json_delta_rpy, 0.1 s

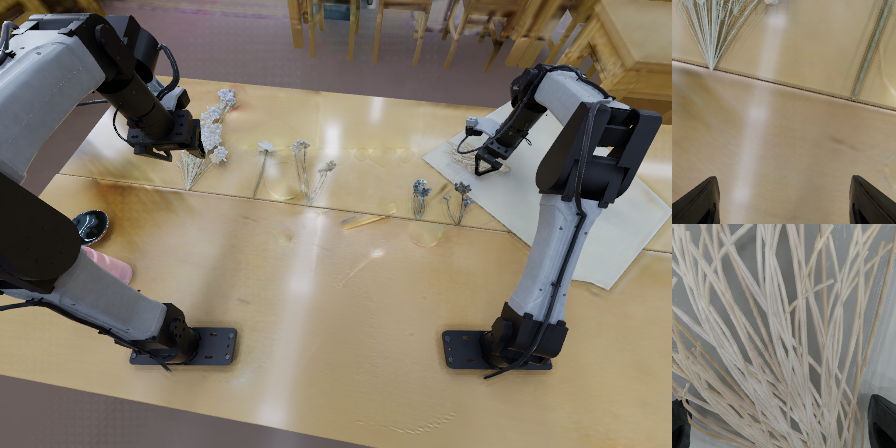R 474 -406 23, 1 5 -100, 76 -65 -2, 87. L 351 321 188, 16 2 -99, 10 -100 0, 65. Camera -32 2 617, 46 1 -89, 1 -100 -1

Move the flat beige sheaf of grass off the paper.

{"right": {"grip": 0.86}}
